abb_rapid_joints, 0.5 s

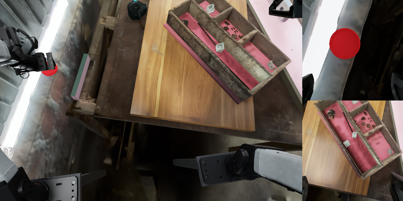R joints -13 77 98 -83 -6 -12, 279 -317 368, 47 0 -88, 0 -100 0, 98. L joints 13 147 83 -3 4 7, 486 374 -94, 39 3 -92, 9 -100 1, 98. Camera 54 2 598, 31 -10 -95, -13 -99 6
T_ROB_R: MoveAbsJ [-13.5,77.4,97.9,-83.1,-6.5,-12.0], vmax, fine, tool0;
T_ROB_R: g_MoveTo 98.2;
T_ROB_L: MoveAbsJ [13.4,147.5,83.2,-2.8,3.5,7.0], vmax, fine, tool0;
T_ROB_L: g_MoveTo 98.2;

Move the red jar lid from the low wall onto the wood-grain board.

T_ROB_L: MoveAbsJ [13.5,154.3,89.0,-0.7,3.0,6.3], vmax, fine, tool0;
